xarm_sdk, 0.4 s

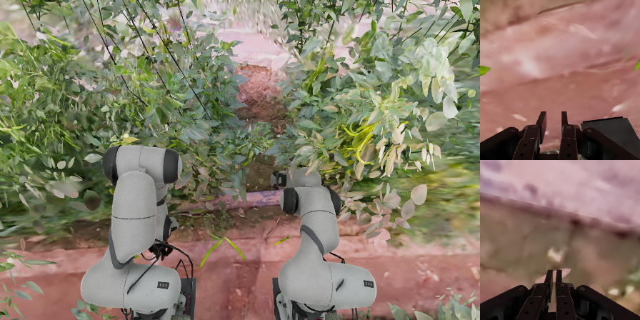R 511 -340 -21, -43 -2 -90, 28 -95 -11, 7. L 210 337 145, -40 9 -91, -22 -98 0, 23. Camera -126 -11 1509, 54 -2 -84, -1 -100 2
right.set_servo_cartesian([511.5, -339.6, -21.4, -173.2, 24.5, 19.4])
right.set_gripper_position(71)
left.set_servo_cartesian([210.3, 336.7, 145.0, -179.8, 23.9, -12.7])
left.set_gripper_position(217)

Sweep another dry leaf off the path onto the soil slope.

right.set_servo_cartesian([508.5, -339.3, -12.8, -173.9, 24.5, 19.2])
right.set_gripper_position(129)
left.set_servo_cartesian([210.2, 336.7, 145.0, -179.8, 24.0, -12.8])
left.set_gripper_position(215)
